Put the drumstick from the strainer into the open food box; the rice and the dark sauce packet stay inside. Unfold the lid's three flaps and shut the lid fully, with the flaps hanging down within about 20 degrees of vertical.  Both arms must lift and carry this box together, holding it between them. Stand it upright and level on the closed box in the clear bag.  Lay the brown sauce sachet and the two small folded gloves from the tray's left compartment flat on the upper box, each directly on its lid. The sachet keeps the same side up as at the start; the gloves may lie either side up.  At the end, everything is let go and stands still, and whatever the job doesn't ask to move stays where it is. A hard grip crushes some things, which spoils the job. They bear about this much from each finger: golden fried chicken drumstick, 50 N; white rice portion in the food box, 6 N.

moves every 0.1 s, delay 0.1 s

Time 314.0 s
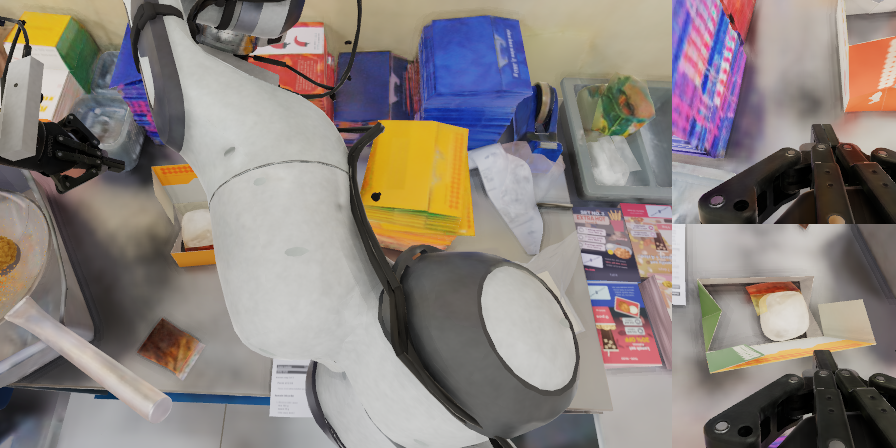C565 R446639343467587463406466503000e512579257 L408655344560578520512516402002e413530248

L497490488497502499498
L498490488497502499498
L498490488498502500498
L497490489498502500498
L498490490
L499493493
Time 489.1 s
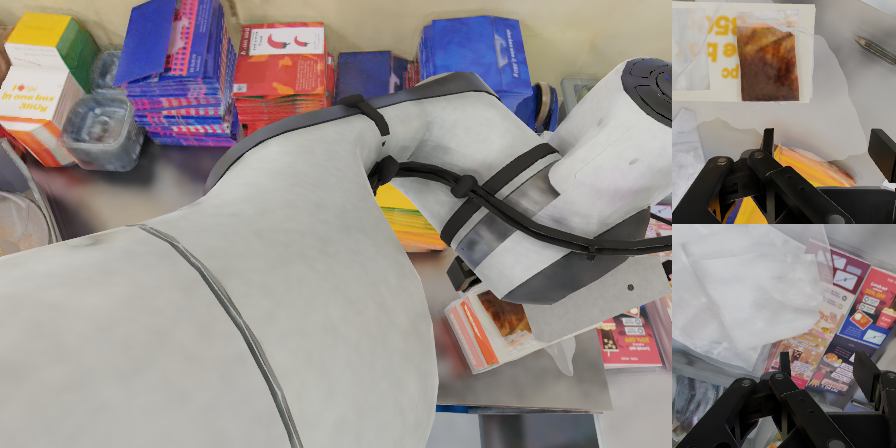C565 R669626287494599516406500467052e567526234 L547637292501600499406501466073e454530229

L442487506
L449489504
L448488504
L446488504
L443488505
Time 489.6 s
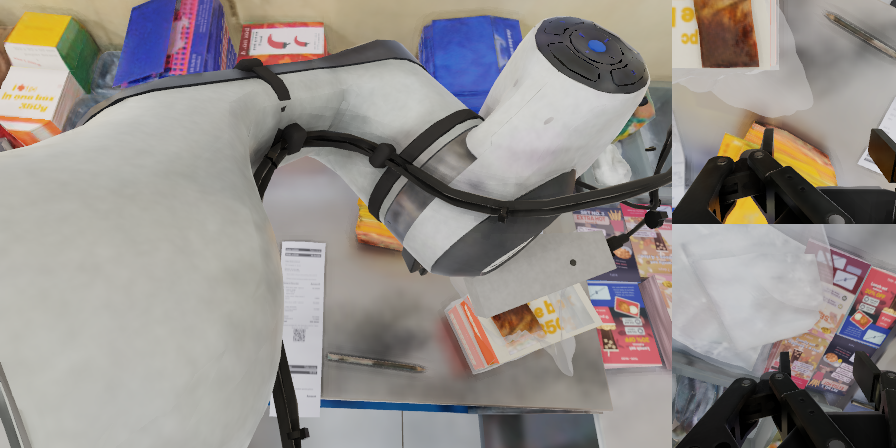C565 R669626287494599516406500467052e567526234 L533633297501600499406500465073e444526228

L450490503
L449489503
L447489502
L443488503
L450490501
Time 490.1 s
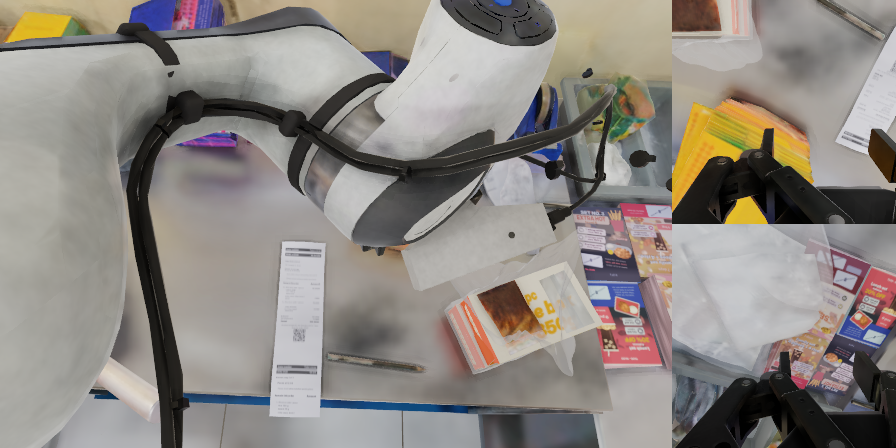C565 R669626287494599516406500467052e567526234 L519630302501600500406501465073e434524227

L449490501
L448490501
L445490502
L452491500
L456492498
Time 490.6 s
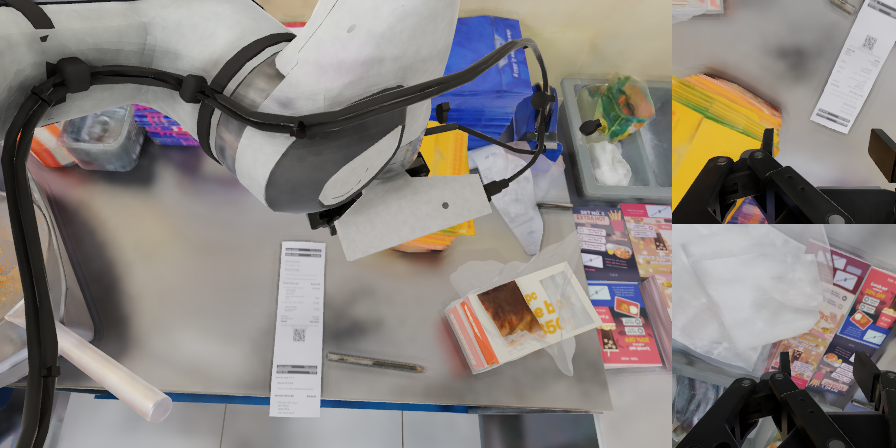C565 R669626287494599516406500467052e567526234 L504626308501600500406501465073e425523225

L461493497e473498485
L464495496e476499485
L467496496
L472496494
L476497493
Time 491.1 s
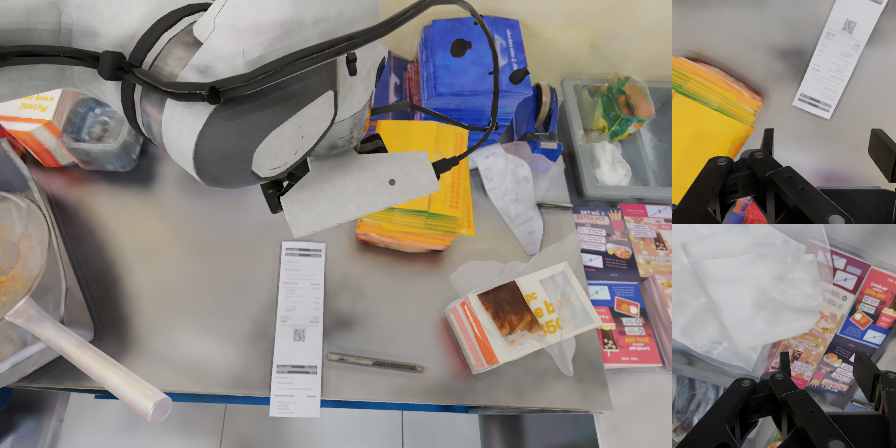C565 R669626287494599516406500467052e567526234 L493623311502600499406501465073e419522223

L479497492
L480497492501502502500
L479498493
L479498493
L480498493
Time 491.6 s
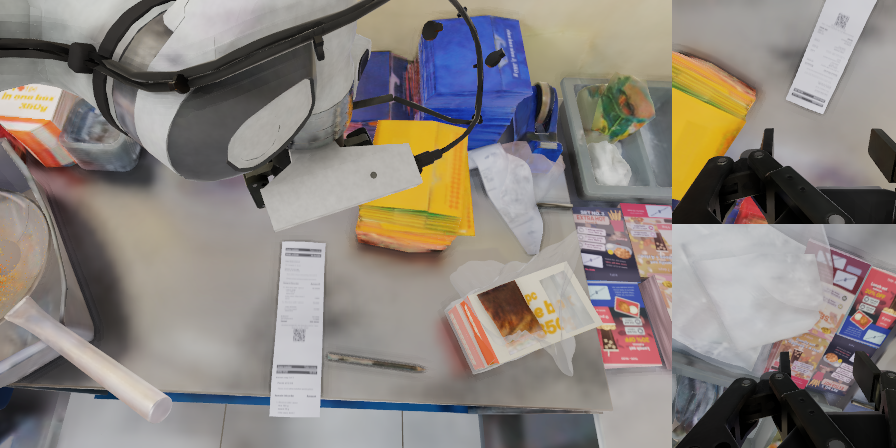C565 R669626287494599516406500467052e567526234 L490622312502600499406502465073e417522222

L483499492
L485500491
L487500491
L487501491
L489500492
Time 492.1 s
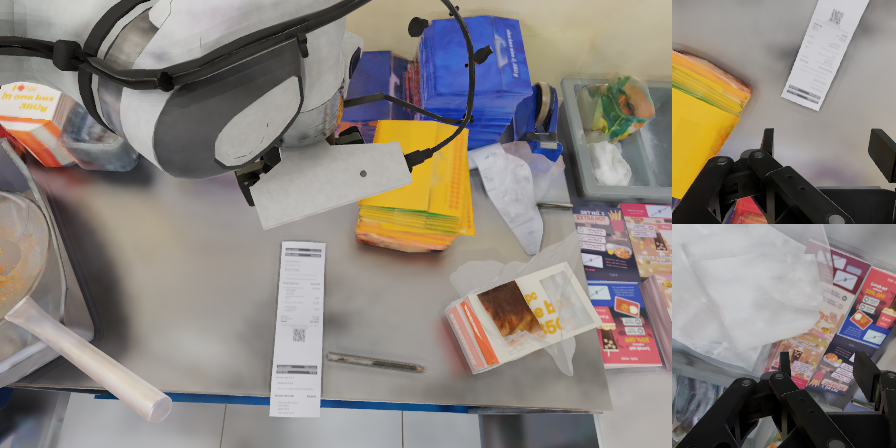C565 R669626287494599516406500467052e567526234 L487622312501600500406501466073e416522222

L493499494
L496499496
hold
hold
L502501502
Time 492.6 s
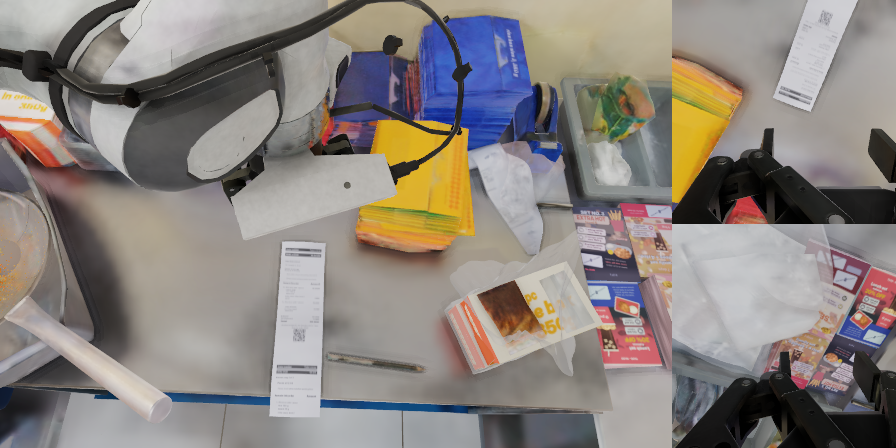C565 R669626287494599516406500467052e567526234 L485622310501600500405501468073e412522220

L503501502
L503501502
L503501502
L503501502
L503501502
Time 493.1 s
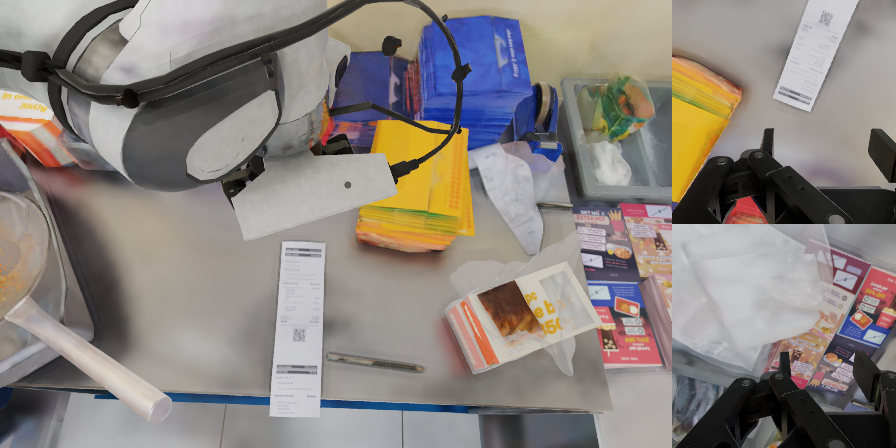C565 R669626287494599516406500467052e567526234 L485622309501600500406501467073e412522220

L502501502
L501501503
L501501503
L501500503
L501499503
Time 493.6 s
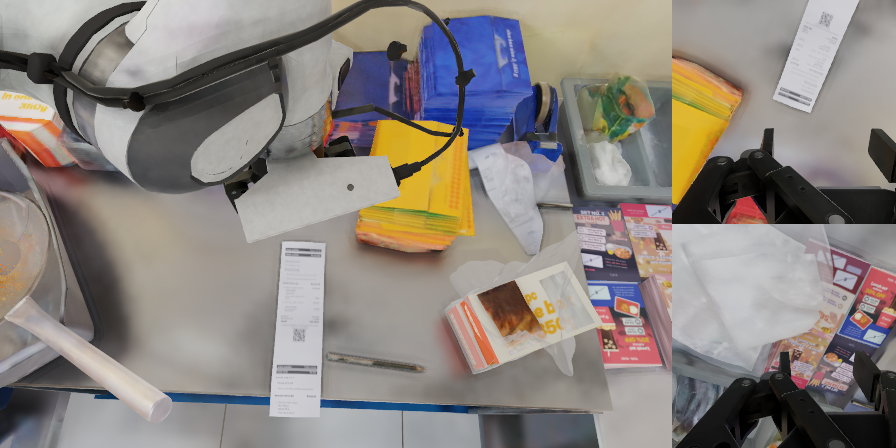C565 R669626287494599516406500467052e567526234 L485622309500600500406500467073e412522220

L501499503
L501499502
hold
hold
hold
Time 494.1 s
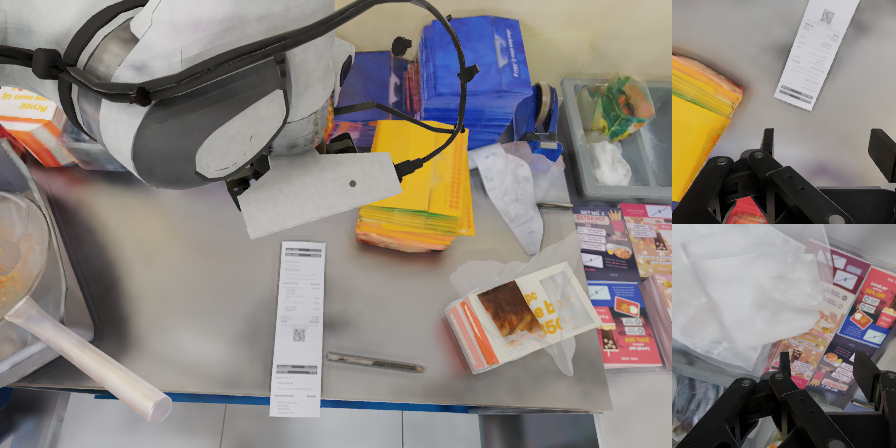C565 R669626287494599516406500467052e567526234 L485622310500600500406500467073e413522220

hold
hold
hold
hold
hold
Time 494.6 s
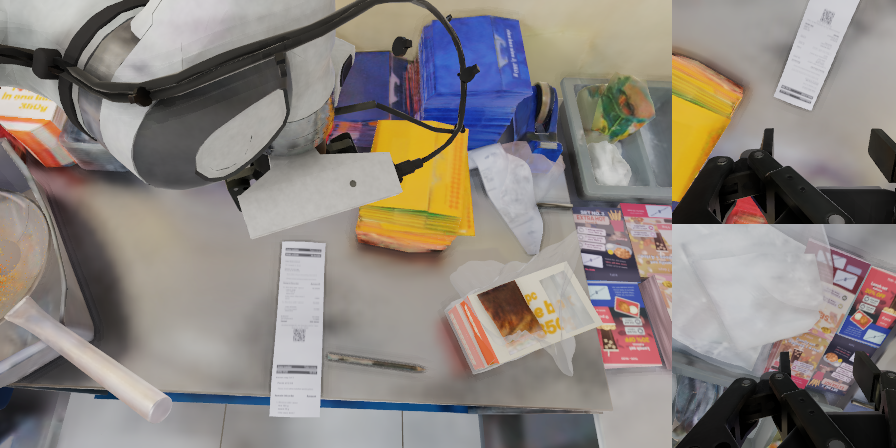C565 R669626287494599516406500467052e567526234 L485622310500600500406500467073e413522220

hold
hold
hold
hold
hold
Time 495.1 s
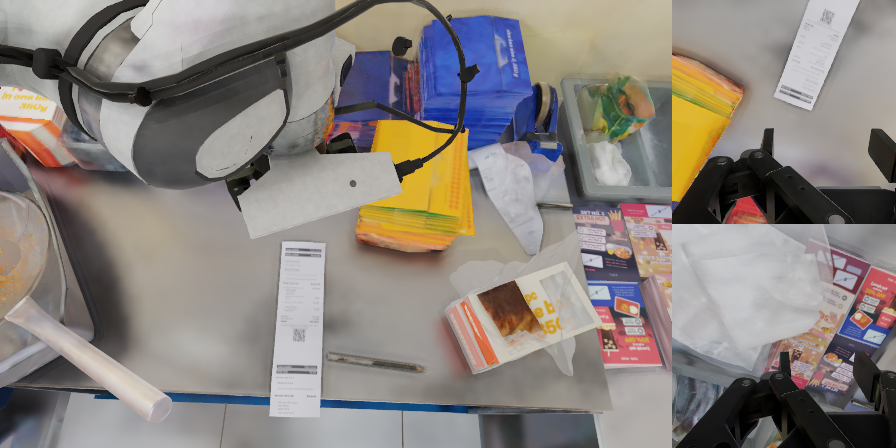C565 R669626287494599516406500467052e567526234 L485622310500600500406500467073e413522220

done
